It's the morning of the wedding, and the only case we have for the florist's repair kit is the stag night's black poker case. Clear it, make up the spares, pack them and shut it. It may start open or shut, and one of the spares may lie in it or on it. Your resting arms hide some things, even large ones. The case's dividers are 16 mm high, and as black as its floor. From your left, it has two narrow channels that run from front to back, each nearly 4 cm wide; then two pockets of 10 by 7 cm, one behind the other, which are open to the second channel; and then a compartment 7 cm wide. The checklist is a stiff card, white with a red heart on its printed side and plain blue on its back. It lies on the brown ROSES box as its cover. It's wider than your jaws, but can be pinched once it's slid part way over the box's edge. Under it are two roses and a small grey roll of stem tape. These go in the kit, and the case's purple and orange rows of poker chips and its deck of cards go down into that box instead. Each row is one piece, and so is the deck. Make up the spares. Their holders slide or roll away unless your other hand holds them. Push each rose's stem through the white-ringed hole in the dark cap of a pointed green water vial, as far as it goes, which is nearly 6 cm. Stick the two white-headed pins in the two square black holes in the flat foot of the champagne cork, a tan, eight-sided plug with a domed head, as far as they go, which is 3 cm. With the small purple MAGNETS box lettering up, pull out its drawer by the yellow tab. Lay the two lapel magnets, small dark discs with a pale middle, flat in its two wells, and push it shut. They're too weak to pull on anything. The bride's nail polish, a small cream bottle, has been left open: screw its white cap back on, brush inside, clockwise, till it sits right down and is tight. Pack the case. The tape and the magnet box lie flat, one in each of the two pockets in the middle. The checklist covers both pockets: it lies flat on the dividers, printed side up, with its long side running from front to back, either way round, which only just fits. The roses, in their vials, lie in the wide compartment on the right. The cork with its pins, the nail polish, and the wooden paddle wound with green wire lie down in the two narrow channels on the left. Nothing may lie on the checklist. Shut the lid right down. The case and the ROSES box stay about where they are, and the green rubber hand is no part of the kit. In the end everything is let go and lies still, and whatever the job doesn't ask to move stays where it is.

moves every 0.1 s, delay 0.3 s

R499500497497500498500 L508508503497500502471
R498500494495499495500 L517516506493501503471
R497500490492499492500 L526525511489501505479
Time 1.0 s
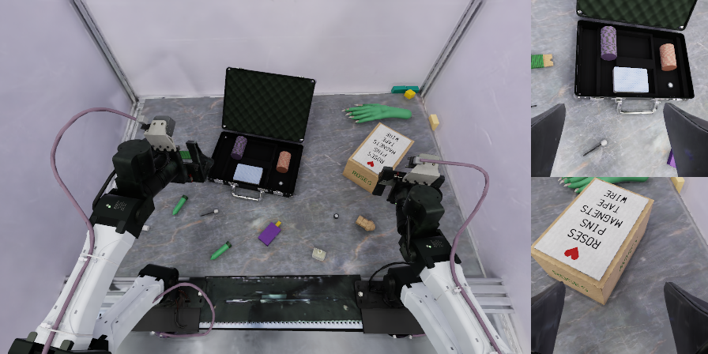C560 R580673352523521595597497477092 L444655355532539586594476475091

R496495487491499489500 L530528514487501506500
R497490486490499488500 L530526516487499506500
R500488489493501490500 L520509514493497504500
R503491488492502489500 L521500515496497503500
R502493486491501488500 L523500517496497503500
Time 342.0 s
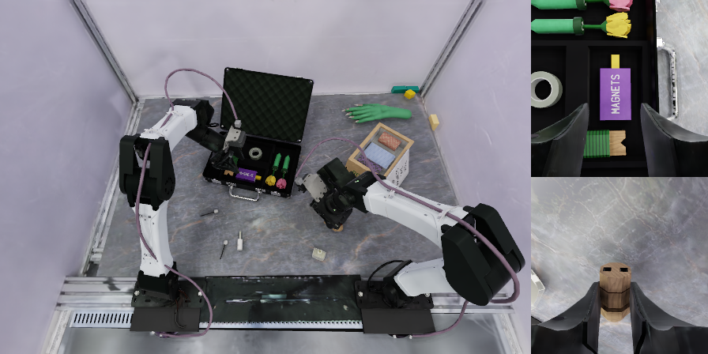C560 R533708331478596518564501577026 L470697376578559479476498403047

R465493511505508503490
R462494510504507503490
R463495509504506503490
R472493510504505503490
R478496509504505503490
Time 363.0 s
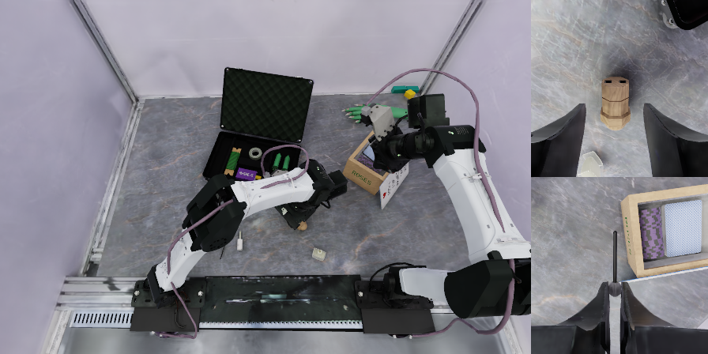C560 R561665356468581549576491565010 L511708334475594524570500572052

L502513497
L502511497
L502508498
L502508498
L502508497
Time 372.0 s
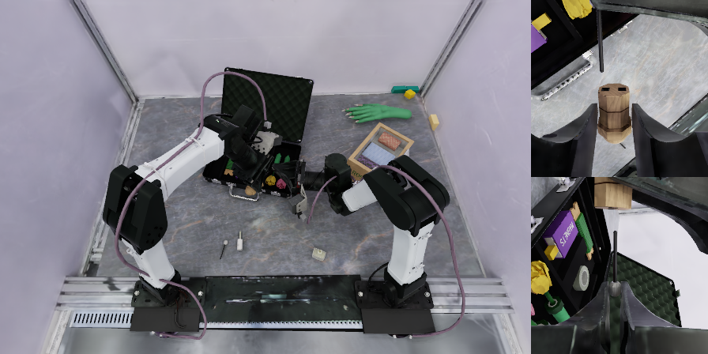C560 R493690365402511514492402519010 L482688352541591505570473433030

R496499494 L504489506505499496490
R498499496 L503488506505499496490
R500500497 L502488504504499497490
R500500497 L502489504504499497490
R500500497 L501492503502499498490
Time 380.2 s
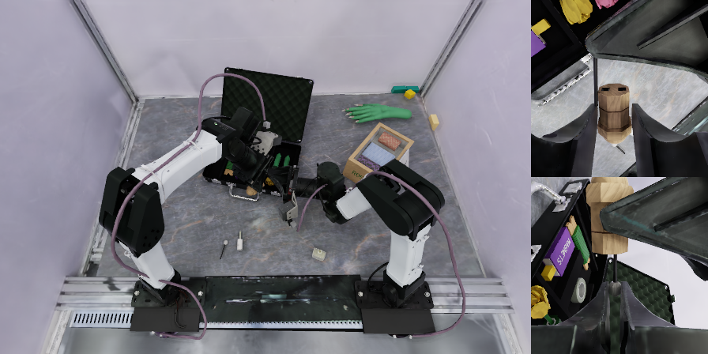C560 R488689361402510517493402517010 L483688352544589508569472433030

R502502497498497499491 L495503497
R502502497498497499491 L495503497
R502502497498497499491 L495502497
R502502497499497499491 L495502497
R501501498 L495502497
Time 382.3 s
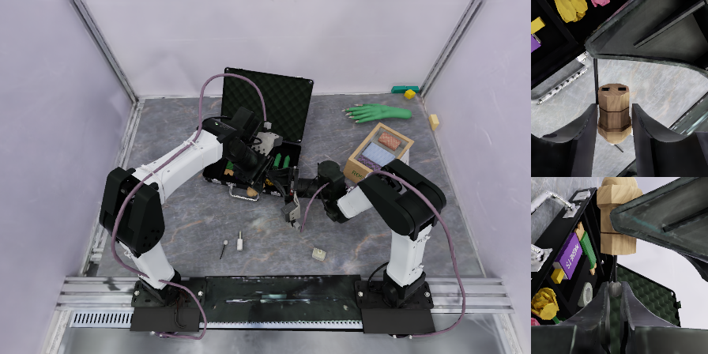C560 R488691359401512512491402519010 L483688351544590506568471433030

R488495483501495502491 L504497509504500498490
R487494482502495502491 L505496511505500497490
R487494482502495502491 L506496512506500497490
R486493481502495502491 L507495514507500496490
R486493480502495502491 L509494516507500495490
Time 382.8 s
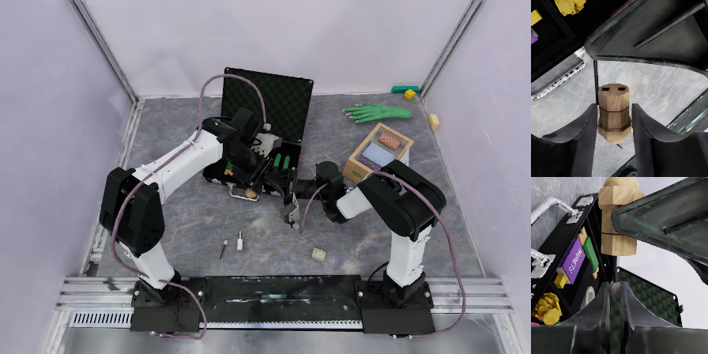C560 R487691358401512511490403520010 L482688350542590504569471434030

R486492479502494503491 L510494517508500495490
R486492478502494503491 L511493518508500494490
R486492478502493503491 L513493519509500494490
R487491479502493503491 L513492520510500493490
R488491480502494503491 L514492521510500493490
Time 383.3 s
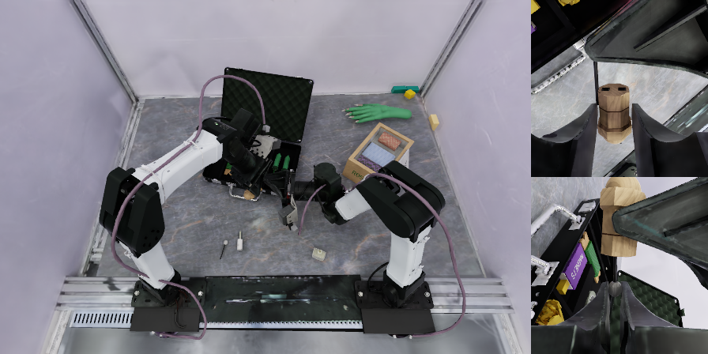C560 R486691356401513510489403520010 L481689349541591503570471434030

R488491480502494503491 L514492521510500493490
R488491480502494503491 L514492521510500493490
R488491480502493503491 L514492521510500493490
R488491480502493503491 L515492521510500493490
R488491480502493503491 L515492521510500493490
R488491480502493503491 L515492521510500493490
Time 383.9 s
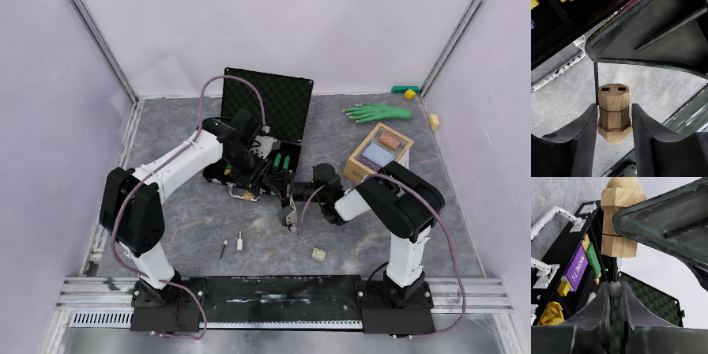C560 R485692356401513510489403520010 L481689348540592502570471435030

R491491484502494503491 L512494519509500494490
R493492487502495503491 L510495517508500494490
R496492492503497503491 L508497515507500495490
R499493497503498503491 L506498513506499496490
R500493497503499503491 L506499512506499496490
R502493500503500503491 L506499512506499496490
R503493502503500502491 L506499512505499497490
R504494504503501502491 L505499511505499497490
R505494505503501502491 L504499509504499497490
R503495504502501502491 L503499508504499498490
R503495504502501502491 L503500507503499498490
R504495505503501502491 L502500507503499498490
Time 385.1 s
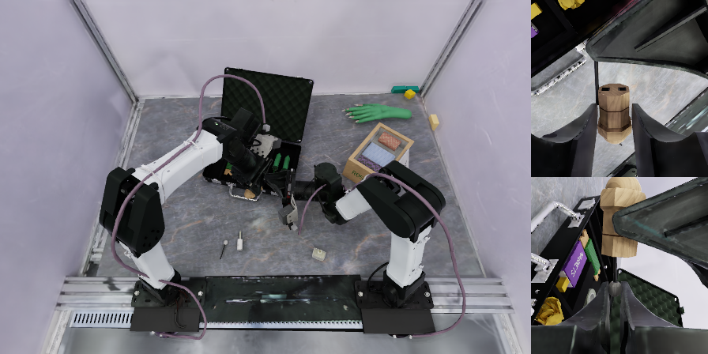C560 R486691357402513512490403520010 L482689350542591504569471434030

R504496506502501502491 L502500506503499498490
R503496505503501502491 L501500506
R501496504502501502491 L500501505
R500496503502501501491 L499501504
R500496503502501501491 L499501504
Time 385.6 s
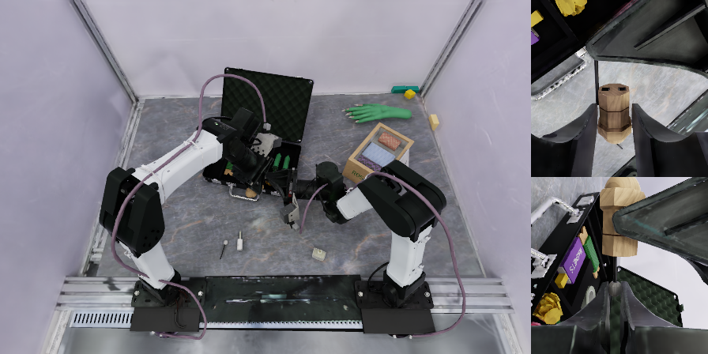C560 R488691358401512512490403520010 L483688351543590505569471433030

R500497503502501501491 L499501504
R500497503502501501491 L499501503
R500497502 L498501503
R500497502 L498501502
R500497502 L497502501
R500497502 L497502500
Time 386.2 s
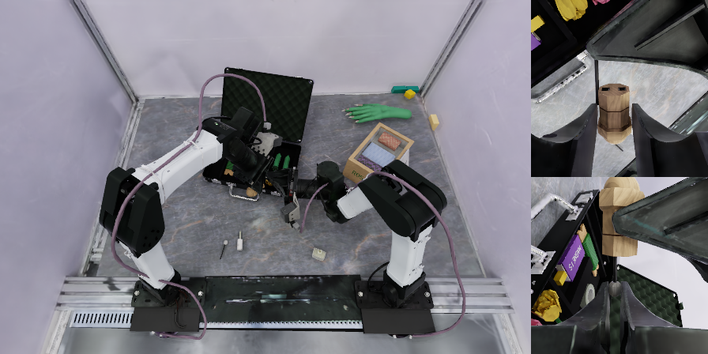C560 R488691359402512513490402520010 L483688351544590506568471433030

R499498501 L497502499
R499498501 L496502499
R499498501 L496502499
R499498501 L496502499
R498497500 L497501499
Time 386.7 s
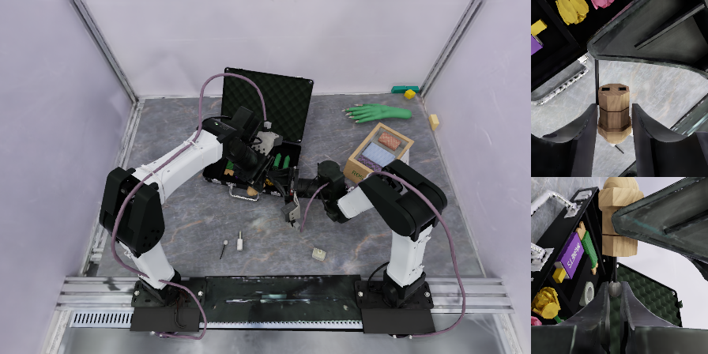C560 R488691359402512513491402520010 L483688352544589507568472433030

R497497498 L497501500
R495497496502499501491 L498501500
R494497493502498501491 L498500501501500501490
R493497492502498501491 L499500501
R491497490502497501491 L499499502
R490496487502496502491 L500499503501500500490
R489496486502496502491 L500499503
R488496484502495502491 L501498503502500499490
R486496481502494502491 L502498504
R486496480502493502491 L503497505503500499490
R485495478501492502491 L504497505503501498490
R484494476501492502491 L506496506504501498490
R484494475501491502491 L507496507504501498490
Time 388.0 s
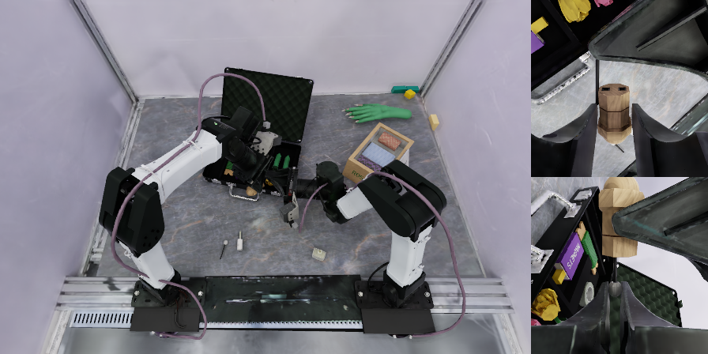C560 R488691359402513514490402520010 L482688352544590507569471434030

R483494474501490502491 L508495508505501497490
R483493472501489503491 L510494510506501496490
R483492471501489503491 L511493511506501495490
R483492470501488503491 L512493512507501495490
R482492469501488503491 L513492513507502495490
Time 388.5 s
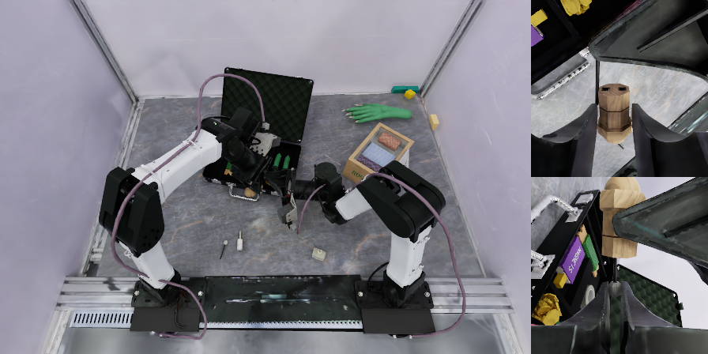C560 R487691358402513514490403520010 L482688351542590506570471434030

R483491470501488503491 L514492514508502494490
R483492470501488503491 L514492514508502494490
R484491471502488503491 L515492515508502494490
R484491471502488503491 L515492515508502494490
R484491472502488503491 L515492515508502494490
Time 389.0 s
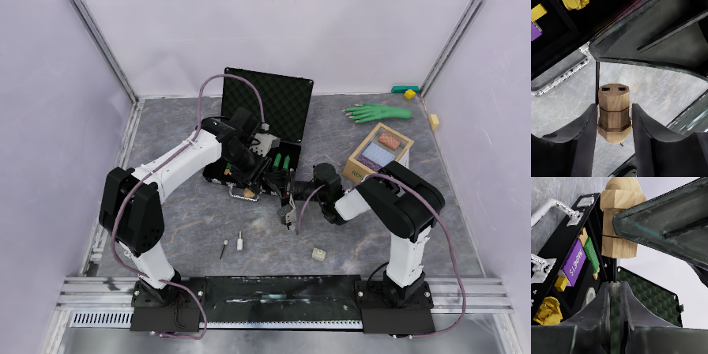C560 R486691357402513513490403520010 L481689350541591505570471435030

R485491472502488503491 L515491516508502494490
R485491472502488503491 L515491516508502494490
R485491472502488503491 L515491516508502493490
R486491474502489503491 L513493513507501495490
R487492476502490503491 L510496510506501496490
R490492481502491503491 L508497508504501497490
R494492486502493503491 L506499505503501498490
R497492491502495503491 L506499505503501498490
R499492495502496503491 L506499505503501498490
R500492496502496503491 L506499505503501498490
R501492498502497502491 L506499505503501498490
R501493499502497502491 L504500503
R501494500502498502491 L503500502
R502494501502498502491 L503500501
R502494502
R502495503502499502491 L501501498
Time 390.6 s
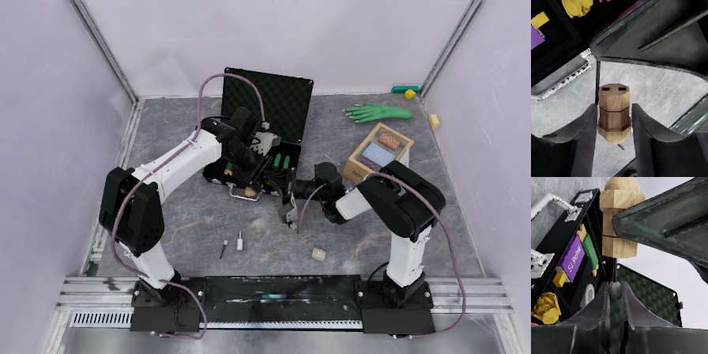C560 R487691359402513514490402520010 L482688352543590507570472434030

R500494501 L501501498
R499495500 L500501497
R498495499 L499502496
R498495499 L499501496
R498495499 L499502496
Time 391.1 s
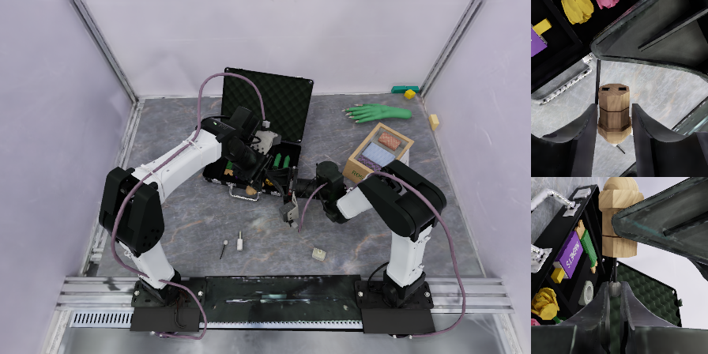C560 R488691360402512515491402520010 L483688353544590508569472433030

R498495499 L499501496
R498495499 L499501496
R498495499 L499501497
R497495498 L499501497
R497495497501498501491 L500501497
R495495495501498501491 L500500498500500500490
R495495494501497501491 L501500499
R494495493501497501491
R492495491501496501491 L502499499
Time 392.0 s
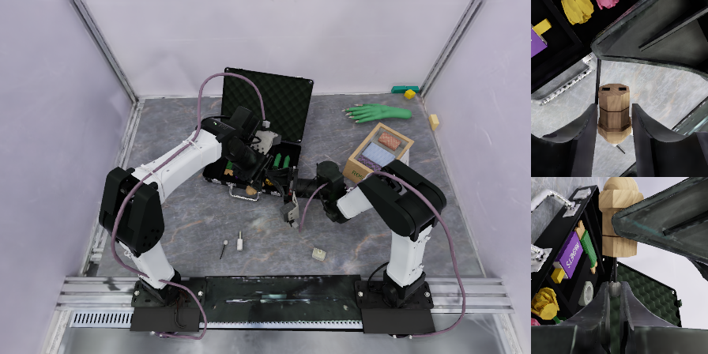C560 R488691359402512514491402520010 L483688353544590508569472433030

R491495489501496501491 L502499500501501499490
R490494488501495501491 L503499501
R488494485501494502491 L503498501
R487494483501494502491 L504498502
R486494482501493502491 L504498502
R485494480501493502491 L505497503502501498490
R484494479501493502491 L506496505503501498490
R484493479501493502491 L507496506504501497490
R484493477501492502491 L509495508504501496490
R484493476501492502491 L511495510505501496490
R484493476501491502491 L512494511506502495490
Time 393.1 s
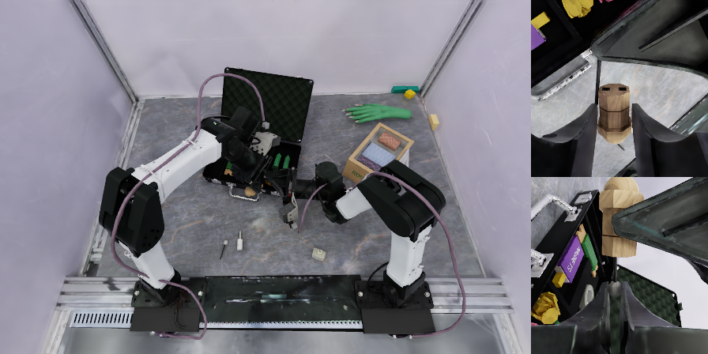C560 R487691358402512513490402519010 L481688351542590506570472434030

R483493474501491502491 L514493513507502494490
R482493472501490502491 L515492515507502494490
R482493471501489502491 L516492515508502493490
R482493471501489503491 L517491517508502493490
R483492471501489503491 L519491519509502492490
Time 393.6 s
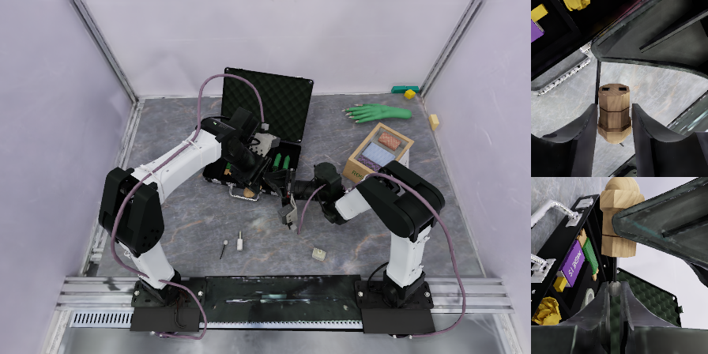C560 R486691357402513512490402520010 L481689350541591505570472435030

R483492471501489503491 L519490519509502492490
R484492472501489503491 L519490519510502492490
R484492472501489503491 L519490520510502492490
R484492472501489503491 L519490520510502491490
R484492472501489503491 L520490520510502491490
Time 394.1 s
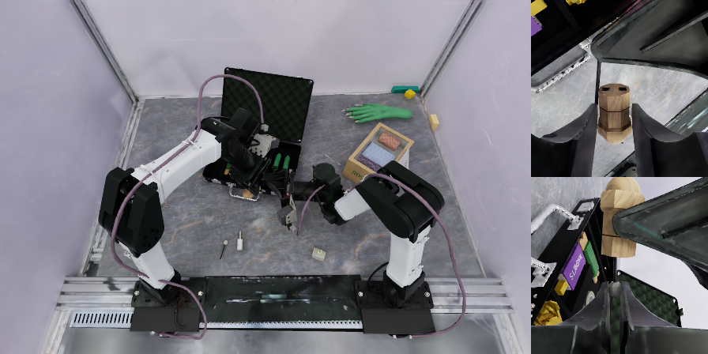C560 R485691357401513511490402520010 L480689350540592504571472435030

R484492472501489503491 L520490520510502491490
R484492472501489503491 L520490520510502491490
R484492472501489503491 L520490520510502491490
R487493476501490502491 L515493515507502494490
R490494480501491502491 L510495510505501496490
R495495487501493502491 L505498505502501498490
R500496494501494501491 L501500501500500500490
R504498500501495501491
R508499504501497501491
R508499507
R507500509501500500491
R507500510 L498501499
R507501510500502499491 L497502497
R507502511 L496502496498500502490
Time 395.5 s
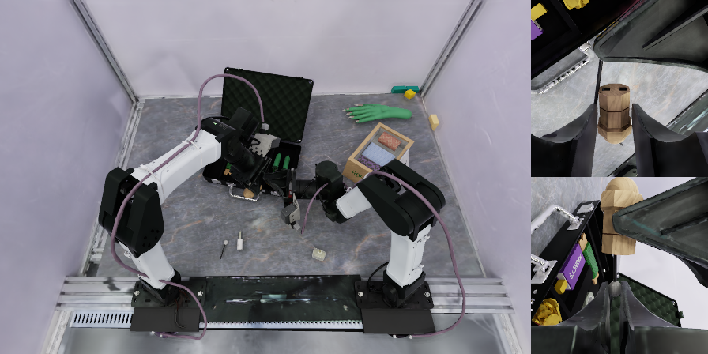C560 R487691357401511508490402520010 L481688351542591506570472434030

R506504510500503498491 L495502495497500503490
R506504511499503498491 L495502494497500503490
R506505512499503497491 L495502494497500503490
R506506512498503497491 L495502494497500503490
R506509510497504497491 L497501494496501501490
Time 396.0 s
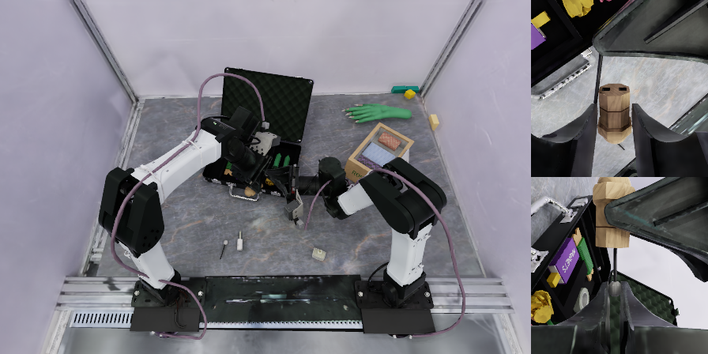C560 R488689359401510507492402518010 L482688352542590507570472434030

R506513508495506496491 L503500492496502498490
R505515509495507495491 L508499491496503496490
R506515511495508495491 L511498491496503496490
R506515511495508495491 L510498492497503496490
R506514511495508495491 L509498494497502496490
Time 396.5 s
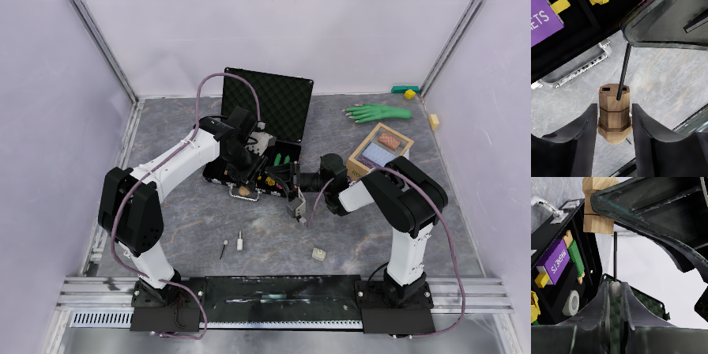C560 R488687360400508503493401515010 L477689353536593509574478436030

R505513510496508496491 L508497497499502497490
R504510509497506497491 L506498498500502497490
R503506506498504498491 L504498499
R502503503 L502498501
L501499502
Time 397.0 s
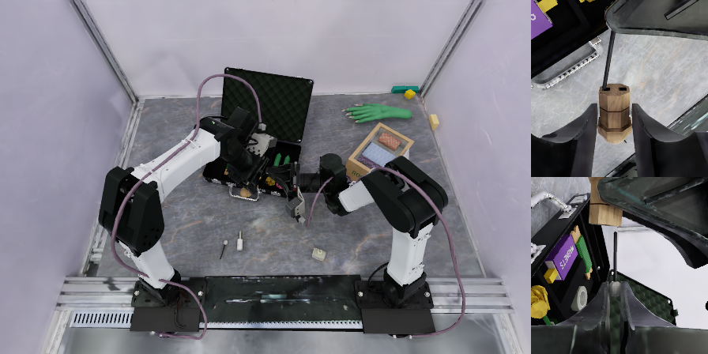C560 R489690362401511508490402518010 L479689351539592505572473436030

L501499502
R499498499 L501499502
R499498499 L501499502
R499498499 L500499502
R499498499 L500499503
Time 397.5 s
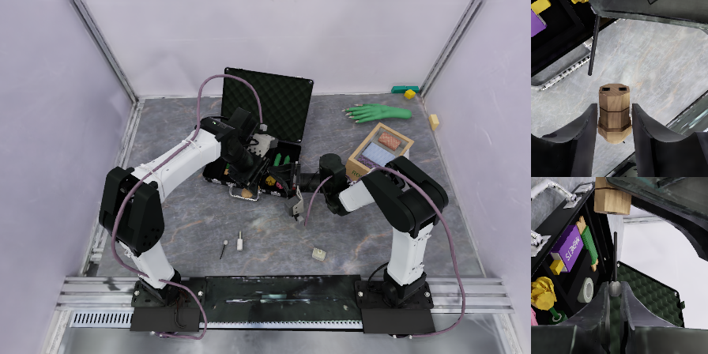C560 R490691363401513510489403520010 L479689350540592504571472435030

R499498499 L500499502
R499498499 L500499502
R499498499
R499498499
R499498499
R499498499
R499498499
hold
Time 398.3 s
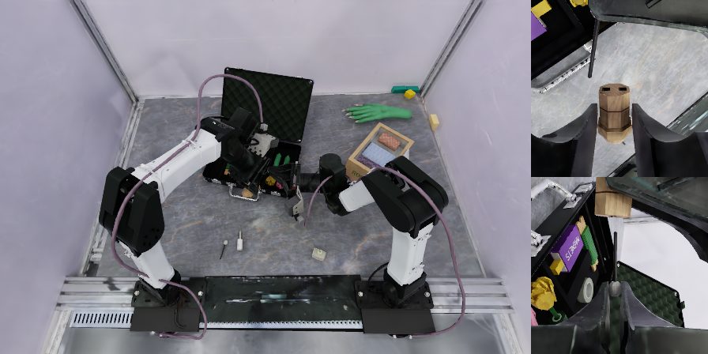C560 R490691363401513510489403520010 L480689351540592505571472435030

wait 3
R500500499500498501491 L499500500502499499490
R501501499500495501491 L499500500504498496490
R502502498499490502491 L499501500504498496490
R503504499498486503491 L498500499503498497490
R502506498498486502491
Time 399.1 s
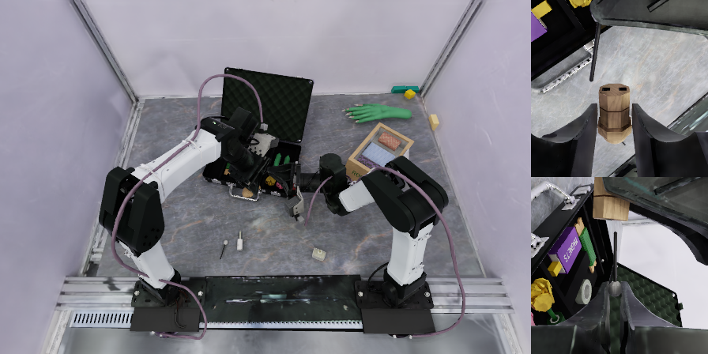C560 R490690362401512508490402519010 L480689351541591506571473435030

R501507495497487502491
R500506493498490501491 L499502498
R500506495498494500491 L498503497
R501506498498497499491 L498502497
R501506500
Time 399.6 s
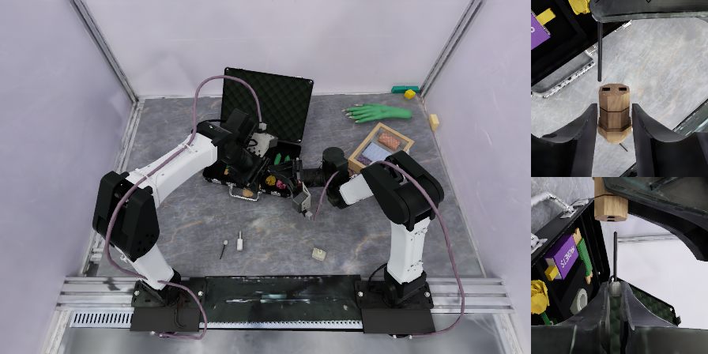C560 R490690362400508494491402518010 L480689351543590510570474433030

R501506501
R501507501497500499491
R501507501497500499491
R500506500
R500503500
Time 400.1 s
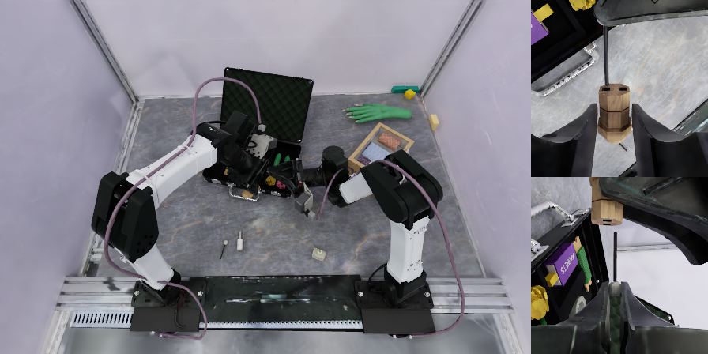C560 R490690361401507491491402517010 L480689351543590509570473434030

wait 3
R499499499
R498499498
R495499496499499500491
R494499494
R494499495500498500491
R494499494
R493499493
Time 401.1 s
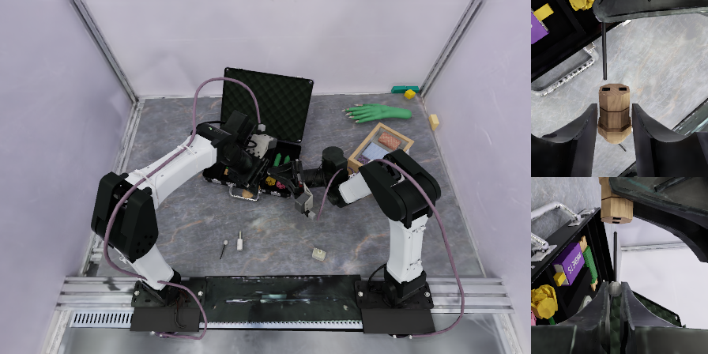C560 R491691361401508491490402519010 L480689350543590509571473434030

R492499491 L501500501
R492499491
R492499490 L501499502
R492498490 L502499502
R493498490 L502499502
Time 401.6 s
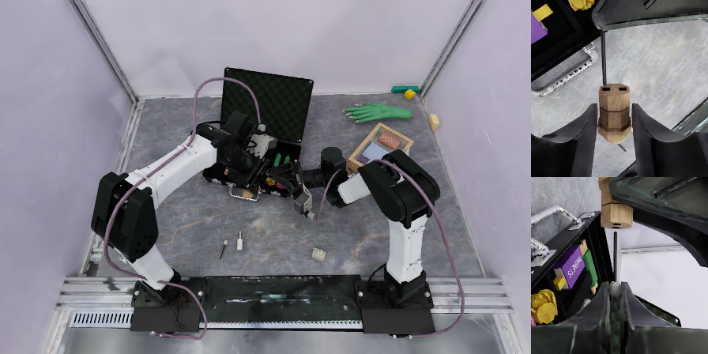C560 R489691360401508489490402519010 L480689350543590509570473434030

R492498488 L503499502501501500490
R491498486 L503498503
R492498486 L503498504
R493498487 L504498504
R492498485 L504498505
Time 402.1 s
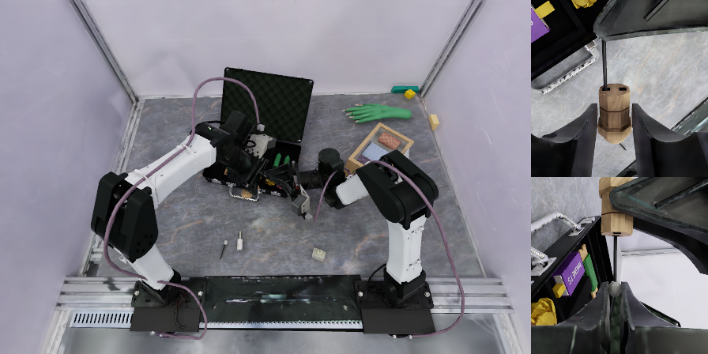C560 R487691358401508489490402519010 L479689350543590509571473435030

R491497485 L504498505
R490497483 L506497506502501498490
R490496481499498500491 L508496507503501497490
R490496480 L509495508503501496490
R489495479500496501491 L510494508504501495490
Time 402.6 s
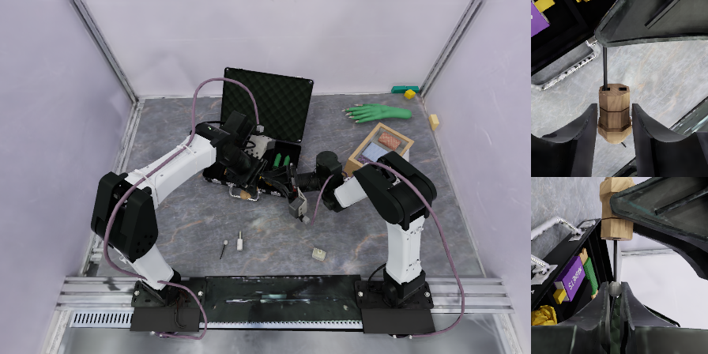C560 R486692358401508491490402519010 L478690350541591508572474436030

R489494478500495501491 L511493509504501495490
R490493478500494501491 L511493510505501495490
R490493478501494501491 L512492510505501495490
R490493479501494501491 L512492510505501494490
R490493479501494501491 L512493510505501494490
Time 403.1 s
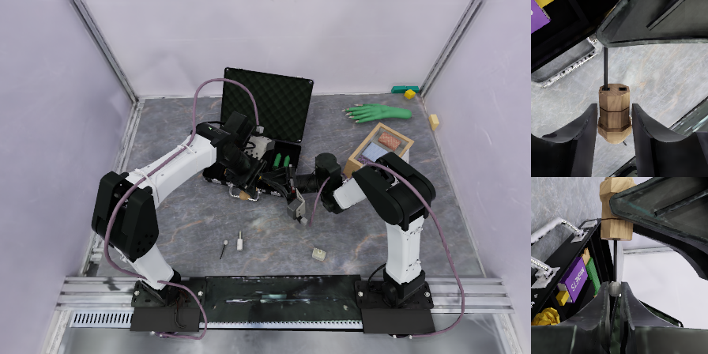C560 R486692357401509492490403520010 L477690349540591508572474436030

R490493479501494501491 L512493510505501494490
R490493479501494501491 L512492510505501494490
R490493479501494501491 L512492510505502494490
R490493479501494501491 L512493510505502495490
R491493479501494501491 L511493510505501495490
R494495483500496501491 L509494508504501496490
R499499489 L504497505502500498490
R498499490499497500491 L504497506503500498490
R498499491499496500491 L503497507503500499490
R498500491499496500491 L503497507503500499490
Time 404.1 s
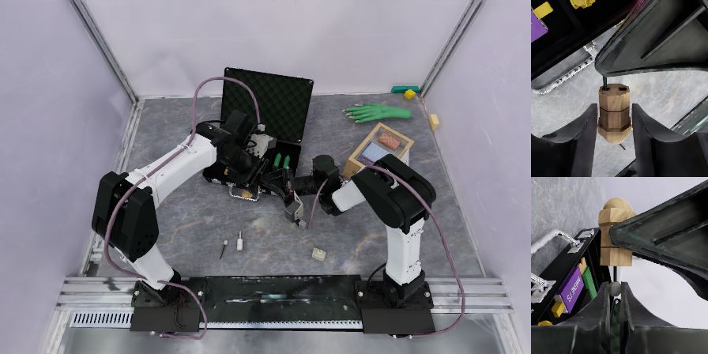C560 R484691354401508490490402519010 L480689350543590508571472435030

R499499495500498500491 L501499503501500500490
R500500500500500500491 L500500500500500500490
R500500500500500500516
R499499499500500500516
R499499499500500500514
R502499503 L494505494497500504490
R502499502 L494505494497500503490
R502499502 L494505494497500503490
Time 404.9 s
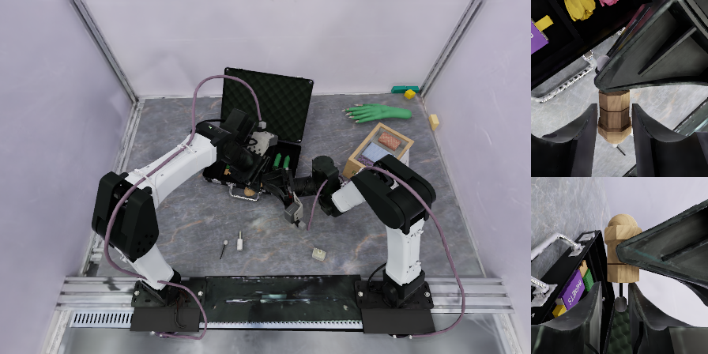C560 R483691354401508490490402519025 L481688352546588510569472434030

R502499502 L494504494497500503490
R507499504 L494504494497500503490
R513499505 L494504494497500503490
R521499506500500497500 L494504494497500503490
R527498508500500495500 L494504495498499503490
R518498502499500488500 L481498498500495503490
R505502493498501481500 L468493499501491503490
R494508487497500478500 L455487500503487502490
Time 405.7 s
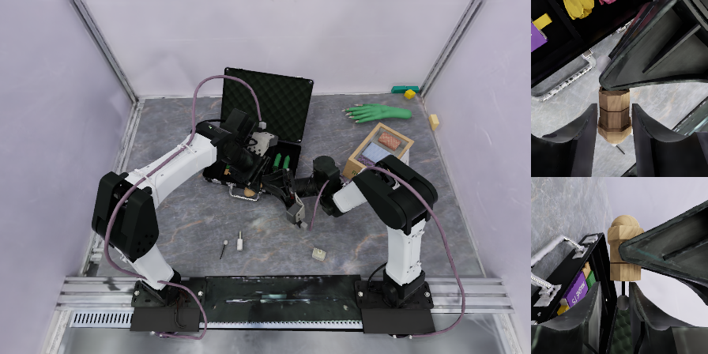C560 R486690353401510487488403520025 L481688351546588510569472434030

R488511487497501477500 L446482500504485502490
R490517491497502476500 L443480499505484502490
R497520498497504480500 L457487497503488503490
R494516495498504478508 L458493495502489504490
R490511491499503475508 L456495495501488504490
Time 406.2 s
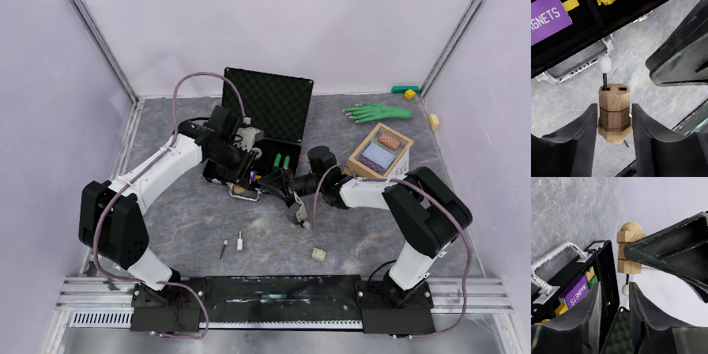C560 R483687346405527483469407521025 L470682354545587519577473442030

R484506486499502472506 L463499494500491504490
R482503484499502470500 L472499494500493504490
R487507484498503468500 L486503492500497504490
R490512484497503467500 L491506491499499503490
R491519483496504465500 L492506491499499503490
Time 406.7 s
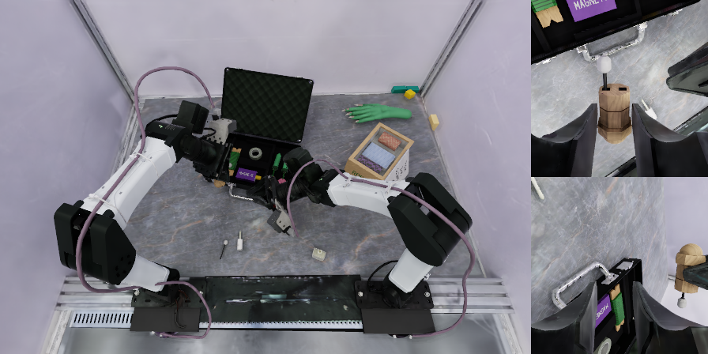C560 R475689338416550479446419524032 L458677355542586529584475451030

R493527483494504463500 L492505491499499503490
R496535483494505461500 L493503493499499503490
R498537484494505462500 L495501497
R500539486495505463500 L497501498
R503539487496504465500 L498502499
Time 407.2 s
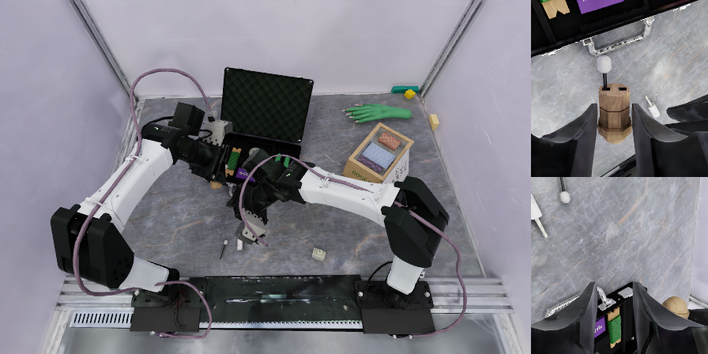C560 R464688327437573475422441522032 L456678353540587528584476452030

R509531495497504473500
R515522501498504481500
R518514507500504487500
R512508510501504492500
R507507512501504495500
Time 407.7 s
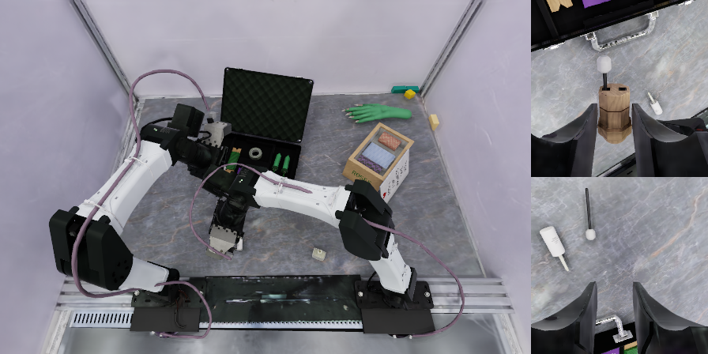C560 R460697319463588471408469524032 L455679353539588528585478452030

R505506512501503496500
R503506511501502497500
R503507507
R503506506
R502503503
